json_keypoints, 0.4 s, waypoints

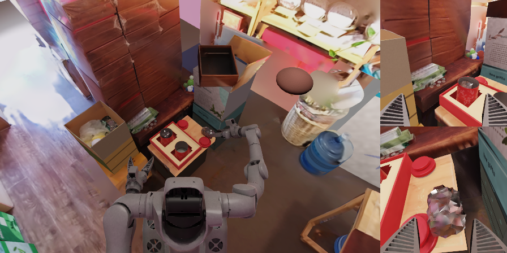R 652 -218 75, 39 63 -68, 62 -72 -31, 83. L 345 255 276, 94 -1 -34, -1 -100 1, 119. Camera -191 -8 1383, 57 -2 -82, -1 -100 1
{"right": {"points": [605.3, -293.0, 156.3, 619.9, -180.7, 91.2, 684.1, -254.9, 59.4]}, "left": {"points": [232.3, 256.3, 317.4, 344.6, 185.3, 277.4, 345.6, 324.4, 275.4]}}

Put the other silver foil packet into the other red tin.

{"right": {"points": [616.9, -273.3, 120.7, 630.7, -160.4, 55.4, 696.6, -236.5, 23.3]}}
